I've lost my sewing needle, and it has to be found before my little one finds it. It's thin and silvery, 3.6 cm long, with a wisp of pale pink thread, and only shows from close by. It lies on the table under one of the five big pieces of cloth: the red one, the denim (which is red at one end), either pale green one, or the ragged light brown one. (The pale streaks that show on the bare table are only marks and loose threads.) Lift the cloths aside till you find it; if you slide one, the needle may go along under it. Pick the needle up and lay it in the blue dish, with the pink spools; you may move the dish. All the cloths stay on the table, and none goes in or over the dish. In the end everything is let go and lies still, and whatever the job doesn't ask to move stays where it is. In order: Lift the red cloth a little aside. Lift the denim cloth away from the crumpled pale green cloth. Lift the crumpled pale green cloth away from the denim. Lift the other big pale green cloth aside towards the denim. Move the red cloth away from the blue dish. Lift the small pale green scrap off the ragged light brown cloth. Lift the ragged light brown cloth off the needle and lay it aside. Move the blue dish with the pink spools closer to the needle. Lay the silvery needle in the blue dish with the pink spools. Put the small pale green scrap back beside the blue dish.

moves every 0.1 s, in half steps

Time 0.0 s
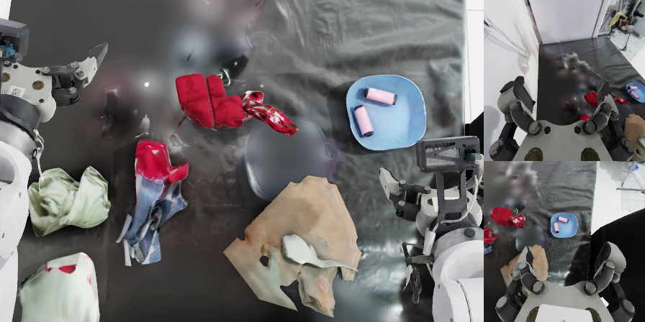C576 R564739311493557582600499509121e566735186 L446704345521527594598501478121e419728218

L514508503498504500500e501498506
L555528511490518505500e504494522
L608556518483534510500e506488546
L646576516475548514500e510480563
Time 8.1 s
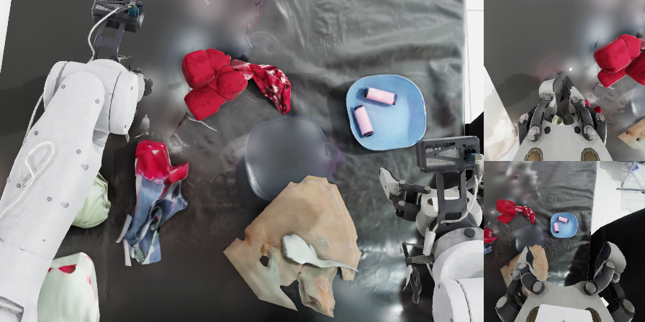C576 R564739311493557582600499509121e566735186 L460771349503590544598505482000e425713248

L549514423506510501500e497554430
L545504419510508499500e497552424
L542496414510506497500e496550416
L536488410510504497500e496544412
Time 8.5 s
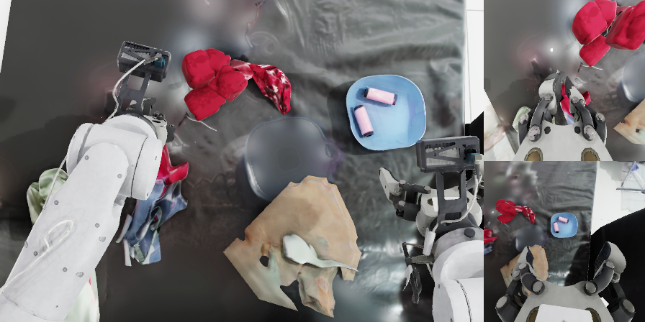C576 R564739311493557582600499509121e566735186 L468770333506586550597506478000e424723233

L530478411512502495500e495538410
L522470412511500493500e495532410
L514464412509496493500e498524412
L506460419509494493500e498518416
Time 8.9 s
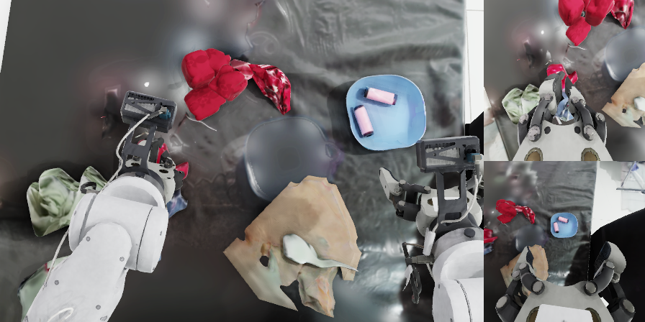C576 R564739311493557582600499509121e566735186 L472763316508582557598504480000e424729215

L501458426509494493500e498512420
L494458434507494493500e497508428
L493462444505494493500e498504438
L490468455505494493500e497500450
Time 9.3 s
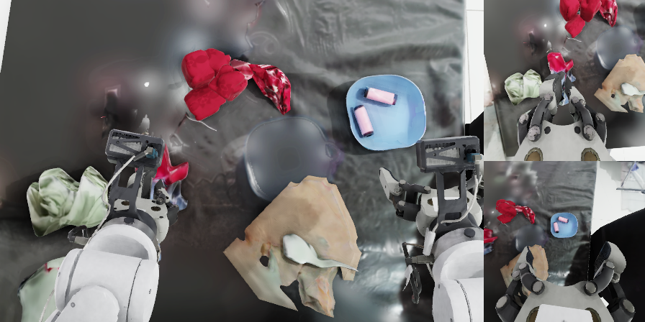C576 R564739311493557582600499509121e566735186 L471754305510578562599501484000e423731202

L491476467504496496500e498500462
L492486481e500500478
L497496492e499500492
hold
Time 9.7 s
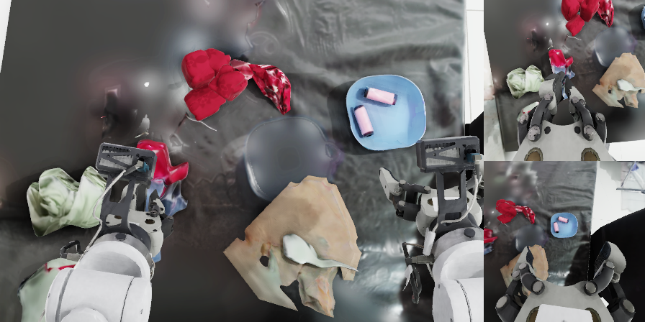C576 R564739311493557582600499509121e566735186 L470751301510577563599500485000e423731198

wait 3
L498522500494498501540
L498544504488496501540
L499554506486496501540
L497554508486496501540
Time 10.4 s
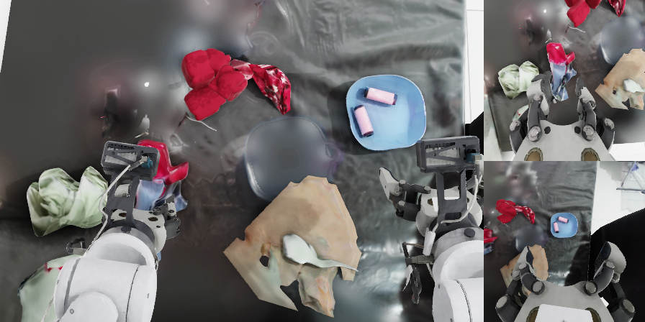C576 R564739311493557582600499509121e566735186 L470760302508582557599499487049e425731200

L497554510486496501540
L497552510486496501540
L499552510486498501524
L499552510484498502510
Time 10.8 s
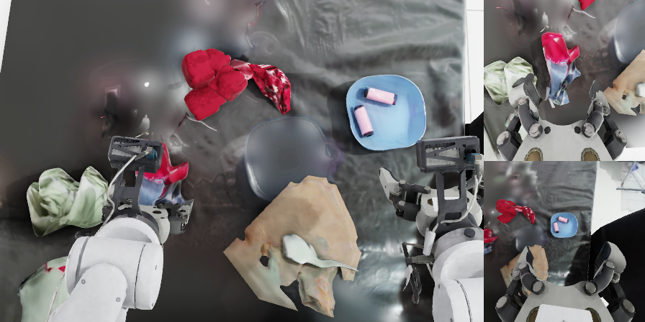C576 R564739311493557582600499509121e566735186 L469771303506587548599499490095e427731203

L497550510486496503500
L497548508490498503500
L499542508
L499538508
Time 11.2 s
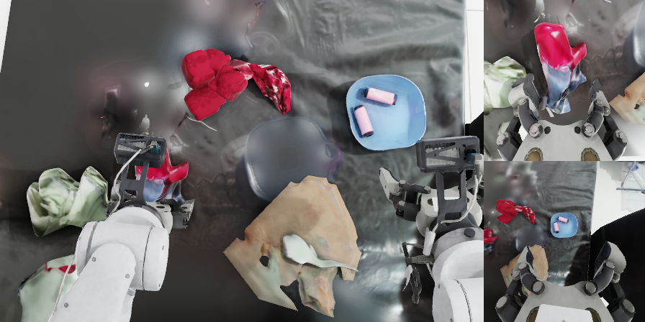C576 R564739311493557582600499509121e566735186 L469781304504590543600500491096e429731206

L500522504500500500460
L500508500500500500460
L500500500500500498460
L500500500500500498460
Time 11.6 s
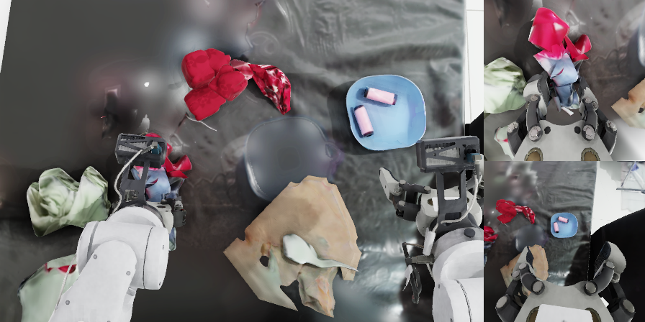C576 R564739311493557582600499509121e566735186 L469783305504590543600500491047e429731206

L500500500500500500460
L500500500500500500460
L500502500500500500464
L500502500500500500465
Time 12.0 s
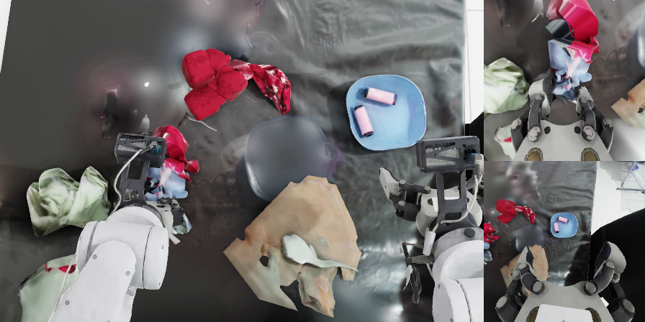C576 R564739311493557582600499509121e566735186 L469782305504590544600500491036e429731206

L500502498498500500465
hold
hold
hold
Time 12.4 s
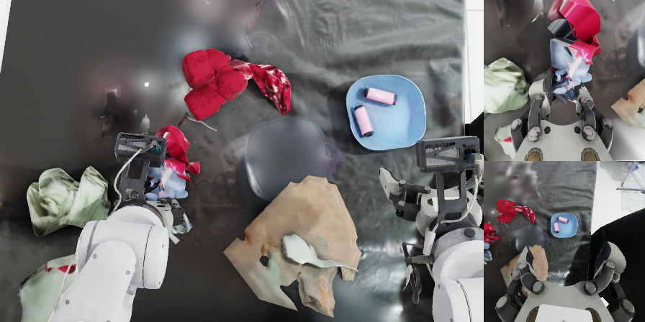C576 R564739311493557582600499509121e566735186 L469782305504590543600500491035e429731206

hold
hold
L499478506504500500490
L495454513510500499490
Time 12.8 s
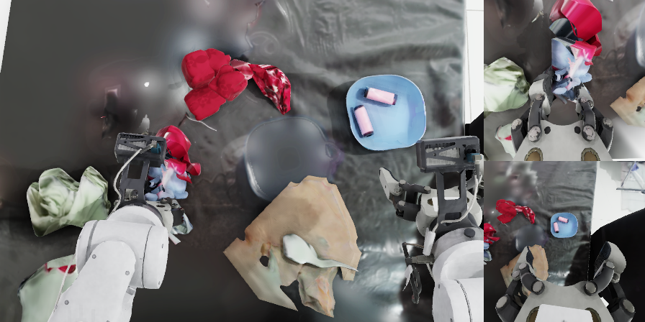C576 R564739311493557582600499509121e566735186 L469780305505590544600499491035e429731206

L492428521516500498490
L488416525520500498490
L489412527520500498490
L488414525520498498490
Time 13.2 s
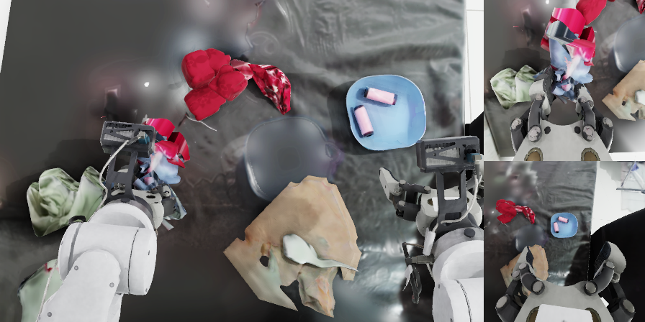C576 R564739311493557582600499509121e566735186 L467766309506584553600499491035e427731206

L490424525518498498490
L492436521514500499490
L495460515510500501490
L497480510506500501490
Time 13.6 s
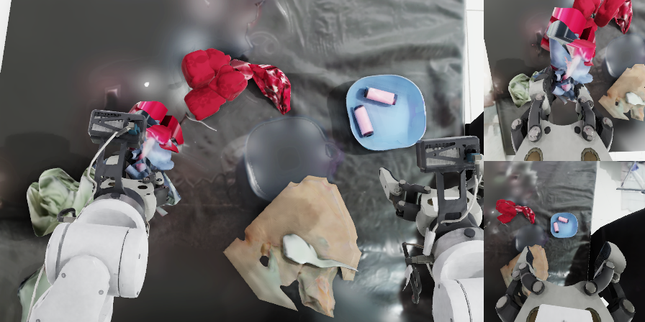C576 R564739311493557582600499509121e566735186 L466757312506581559600500491035e426731208

L500490504
L498490504
L498490504
L498490504
L500492504
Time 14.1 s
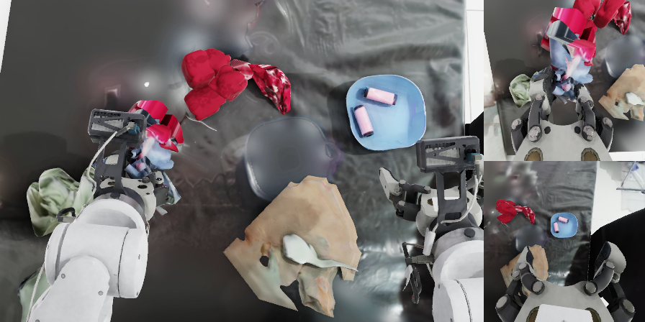C576 R564739311493557582600499509121e566735186 L466756312506580559600500491034e426731208

L500496504
hold
hold
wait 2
L488502525
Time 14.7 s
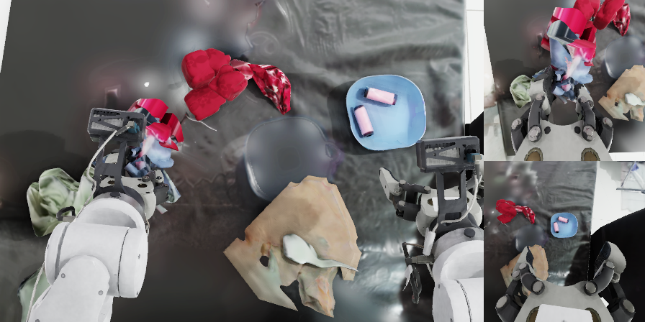C576 R564739311493557582600499509121e566735186 L466755313506580560600500491034e426731209

L479504548502500500490
L461506576504498500490
L454508591
L449510599504498500490
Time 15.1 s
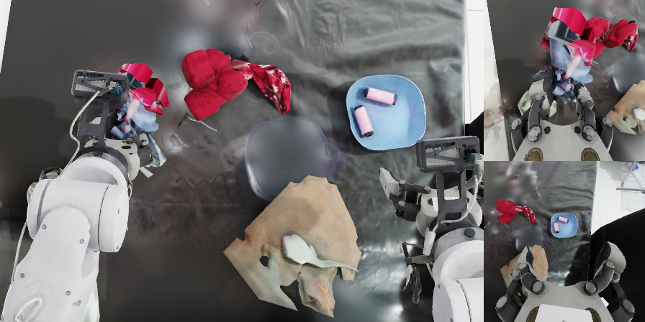C576 R564739311493557582600499509121e566735186 L459757329507578562600499491034e425729218

L449512601
L452528591496498500490
L458536584492498501490
L470556561480500502490
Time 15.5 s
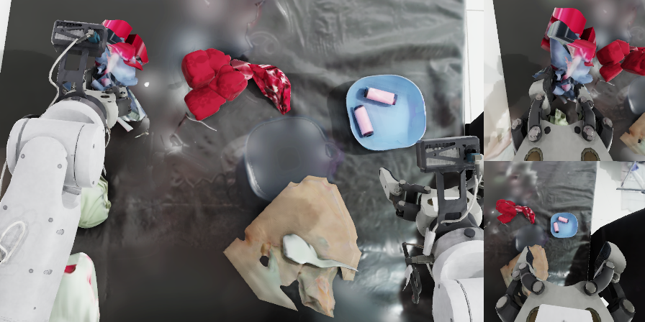C576 R564739311493557582600499509121e566735186 L450763346506581559600499491034e426724232

L478574542468500503490
L486568525470500503490
L496554518478500502490
L499546514488500501490
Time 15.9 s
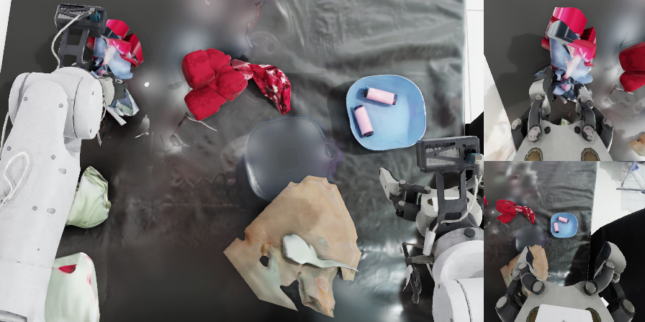C576 R564739311493557582600499509121e566735186 L447776352504590544600500491034e428716245

L501540510
L502524504
L504510498
L506504497
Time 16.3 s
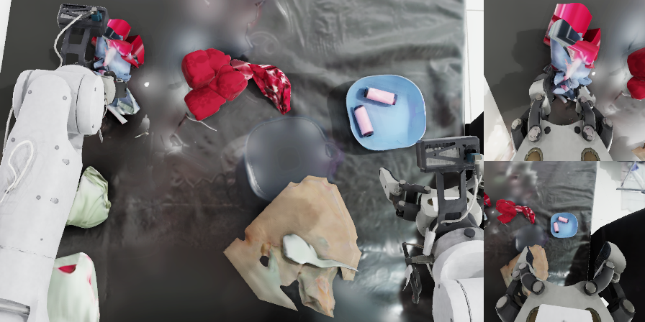C576 R564739311493557582600499509121e566735186 L446780353503590543600500492034e429715247

L506504497
L506504495
L506504495
L504504498
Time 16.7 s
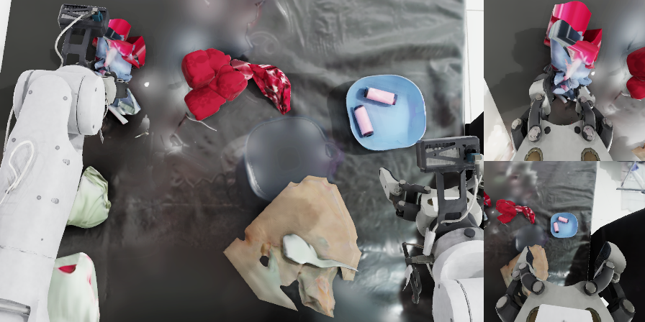C576 R564739311493557582600499509121e566735186 L447780353504590543600500491034e429715247

L502502498
hold
hold
hold
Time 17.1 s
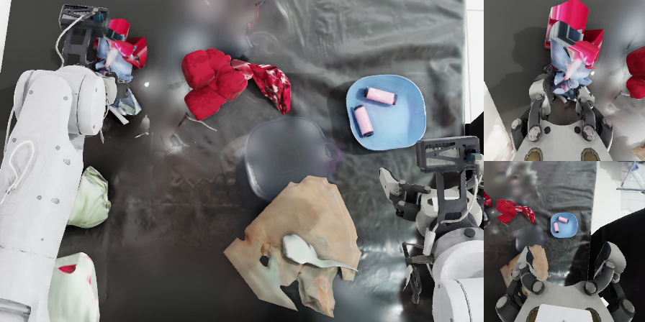C576 R564739311493557582600499509121e566735186 L447780353504590543600500491034e429715247

hold
R466502499500490498500 L500500500500500500533
R431502497500480496500 L500500500500500500533
R393502494500468496500 L500500500500500500527
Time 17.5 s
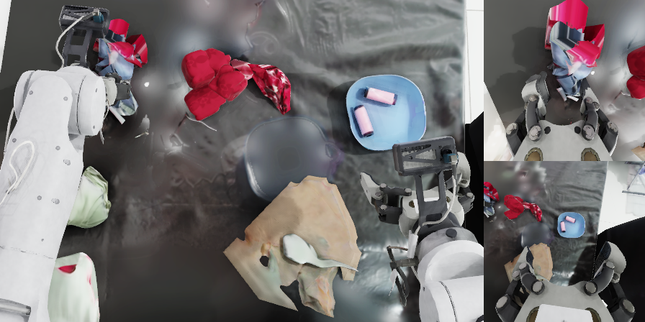C576 R554739310486558580598498519121e566735187 L447781352504590543600500491061e429715246

R371502494499460494500 L500500500500500500508
R361504493499458494500 L500470496508500499500
R363506493497458494500 L499440490514500499500
R363506493497458494500 L495418486518500498500
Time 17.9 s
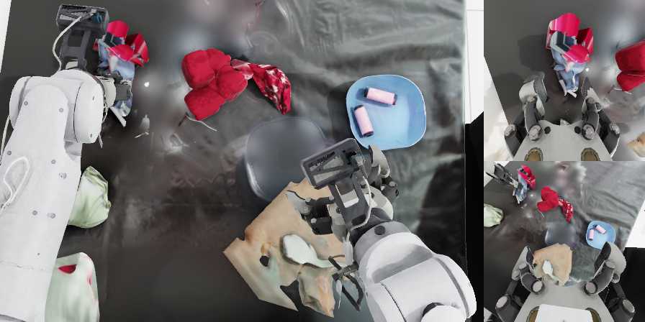C576 R526740309465560572588494547121e565735192 L448773351505588548600499490065e427718242

R361504495499458494500 L492408485520498498500
R361508493499458494500 L495396488528498497500
R361512493499458494500 L495390490534498499500
R363516495497460494500 L497384490538496498500
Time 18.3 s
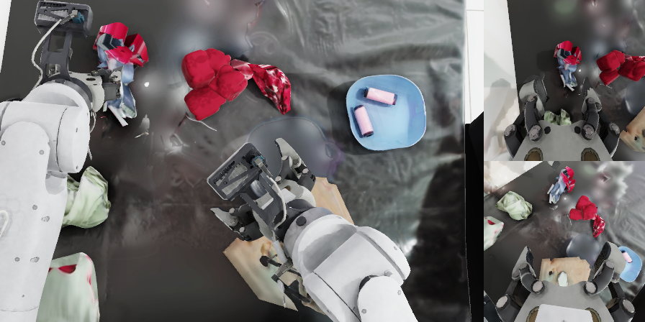C576 R498743307448563558569491571121e560735203 L448751349506576565600499492065e424723233

R365516495498460496500 L499378492542496498500
R369518494500460496500 L501374494544496498500
R373520494499462494500 L499374494544496498500
R375524494499464494500 L501374494542496496500
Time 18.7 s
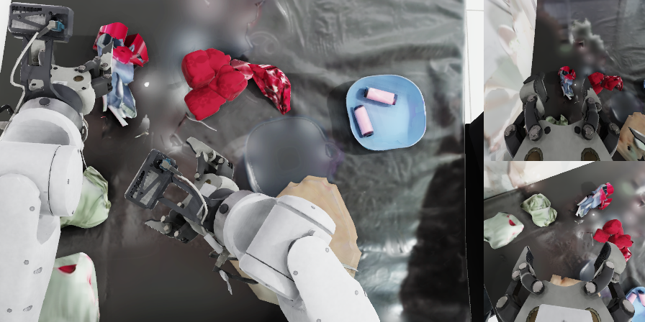C576 R471748306437565541547489588121e552732216 L449724348505552585600500494065e422726226

R373524494500462496500 L499378492542496496500
R375530494497462494500 L499402494534498499500
R377530496497464494500 L499428494524498500500
R397522496500470496500 L500462498512498499500
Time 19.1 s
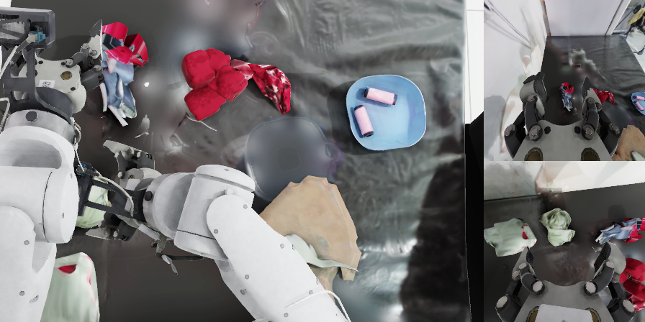C576 R446754304430568523522490597121e541725228 L449706347505533594600499495065e422727223

R419520496500476496500 L500486500
R458510500500488498500
R486502501e500488518
Re509496511
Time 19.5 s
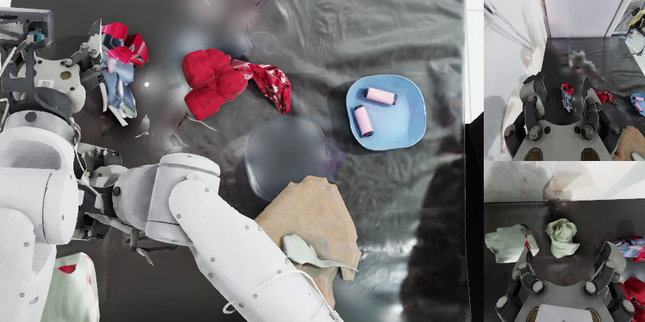C576 R438756303429568517514490598121e537721233 L449705347505532595600499495065e422727223

R502502502
hold
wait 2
R494526503499500494500
R486550505499500490500
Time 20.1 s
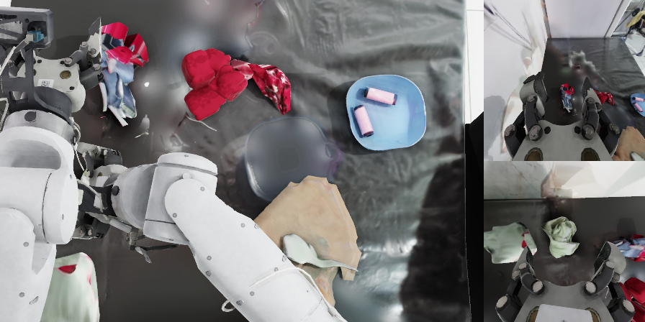C576 R437760304431570517514489598121e536720234 L449705347504532595600499496065e422727223

R480564504499500488500
R478564504501500488500
R482558502501498490500e478474522
R484550502499498494500e480472522
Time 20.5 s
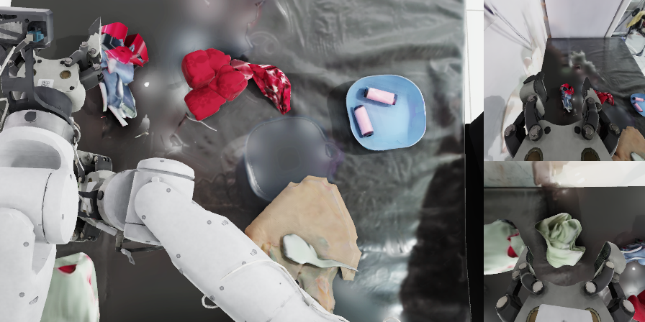C576 R433772305436575517513489598121e531715237 L449705347504532595600499496065e422727223

R491542507
R490536505
R494518503500500498460
R498504500500500498460
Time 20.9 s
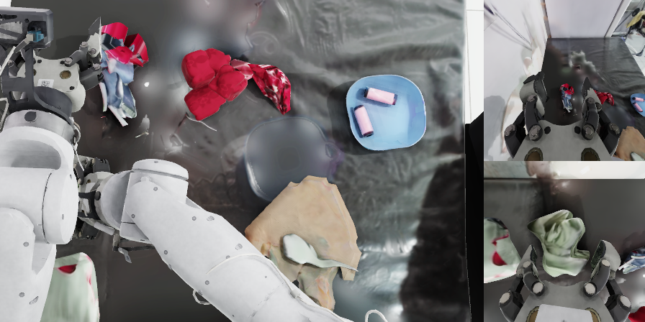C576 R432778306437576517513489599099e528712239 L449705347504532595600499496065e422727223

R498498500502500500460
R500500500500500500460
R500500498500500500460
R500500498500500500460
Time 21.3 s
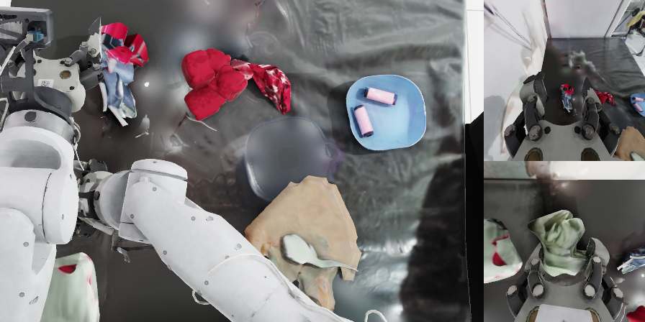C576 R432778306437576517513488598080e528713239 L449705347504532595600499496065e422727223

R500500500500500500460
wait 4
R511474489497498506490
R522446476495494511490
R541436462495494515490
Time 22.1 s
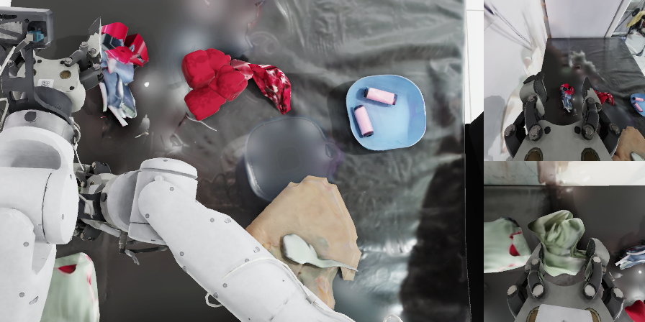C576 R434770302433573513510491599080e535717237 L449705347504532595600499496065e422727223

R556438450494494517490
R574462435499498510490
R585480428504504502490e598554432
R588498413504504500490e599546424
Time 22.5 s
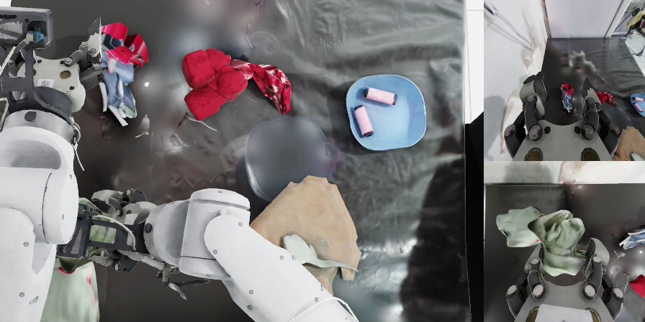C576 R449762289429569513511492599080e552728225 L449705347504532595600499496065e422727223

R590506411504502500490
R590514411502504500490
R590514415504504500490
R585526420503504494490
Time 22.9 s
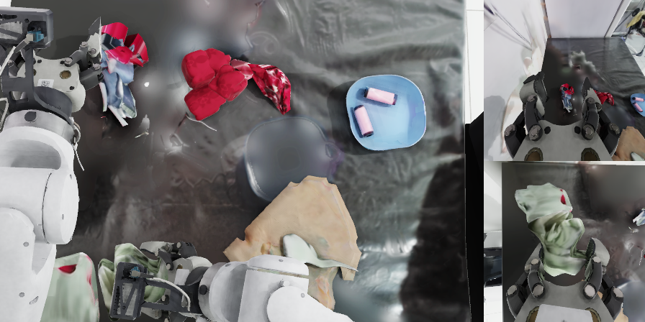C576 R466764272430569517513489599079e570732209 L449705347504532595600499496065e422727223

R581536424501502488490
R559546442499500486490
R542554458498500484490
R527544471499500490490
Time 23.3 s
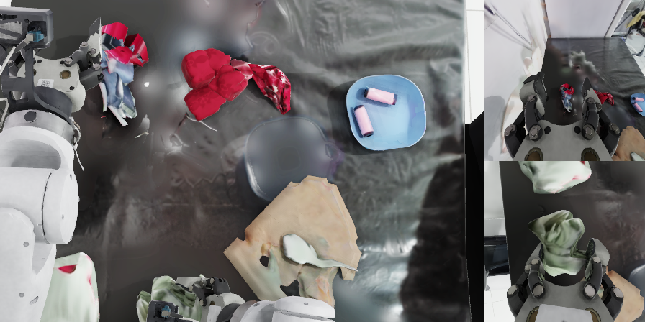C576 R477774262436575517513488598079e579731200 L449705348504532595600499496065e422727223

R520534476
R513520487
R507510493
hold
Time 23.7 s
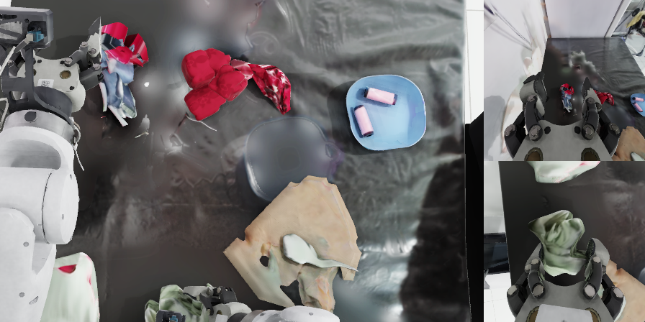C576 R479777259437576517513488598079e581730198 L449705348504532595600499496065e422727223

hold
hold
R500500500500500500540
R500500500500500500540
R500500500500500500535
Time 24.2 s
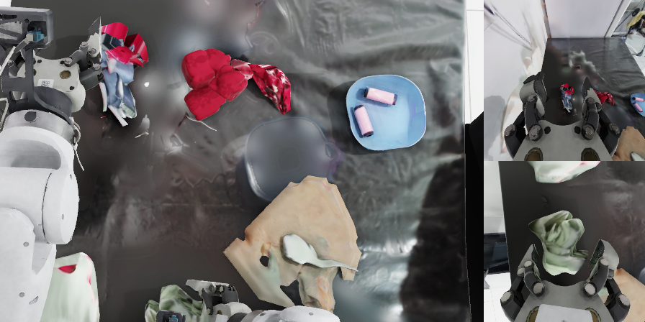C576 R479777259437576517513488599111e581730198 L449705348504532595600499496065e422727223

R500500500500500500515
hold
hold
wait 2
R508472497501500506500
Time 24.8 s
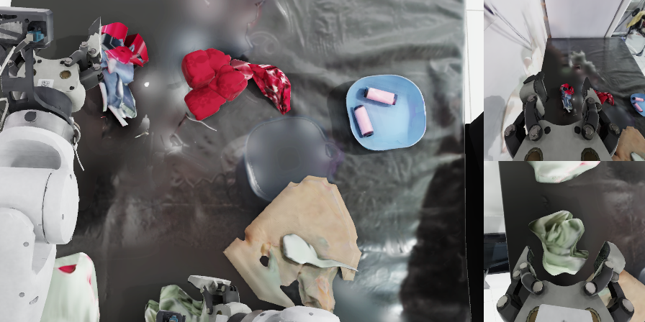C576 R479776259436575517513488599119e582730197 L449705348504532595600499496065e422727223

R518442494501500512500
R530420497502500516500
R536414501502500518500
R554424519501514514496
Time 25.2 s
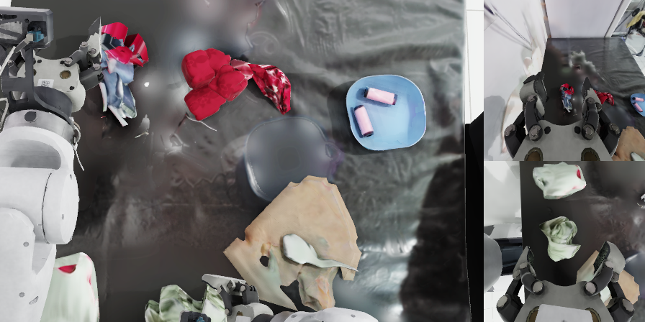C576 R485760259428567519516490598119e590726194 L449705348504532595600499496065e422727223

R570436534501528510500
R585456550499538506489
R594472563496546502491
R599480571496548500487
